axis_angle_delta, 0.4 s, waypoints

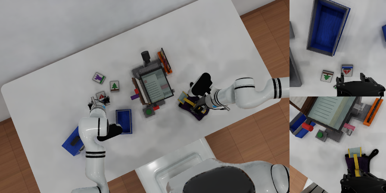R 246 -158 77, 5 25 -97, 47 -86 -20, 30. L 454 203 48, 38 -2 -93, 8 100 1, 52. Camera 275 76 1087, 10 -6 -99, -44 -90 1

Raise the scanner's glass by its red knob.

right position: 0.8 1.5 1.3; rotation: 0.83 0.08 -0.55 17.1; gripper: 3.0
left position: 0.2 -0.6 -0.2; rotation: -0.98 -0.01 0.21 0.4; gripper: 5.3
